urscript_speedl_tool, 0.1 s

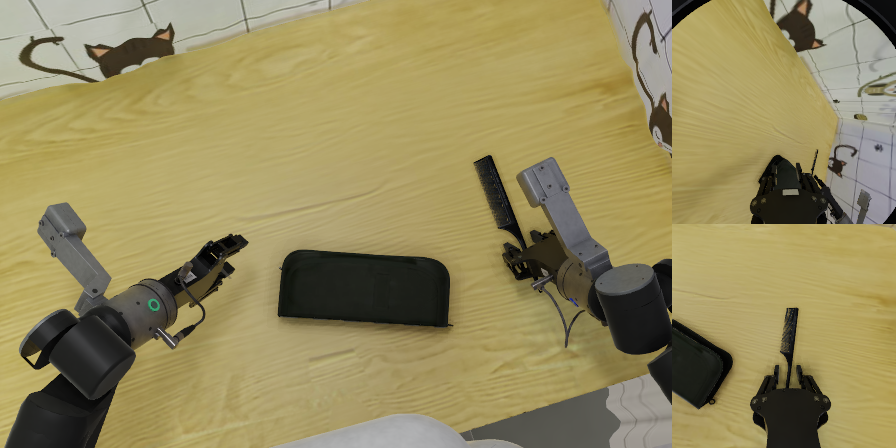R 246 1057 265, -21 86 46, 91 0 41, 31. L -128 978 229, 46 72 52, 48 -69 54, 37. Camera 1078, 0 96 27, 100 0 0

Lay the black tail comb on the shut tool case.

speedl(in_tool([-0.007, 0.002, 0.013, 0.00, 0.00, 0.00]), a=5) # right
rq_move(135) # right
speedl(in_tool([0.000, 0.000, 0.000, 0.00, 0.00, 0.00]), a=5) # left
rq_move(119) # left
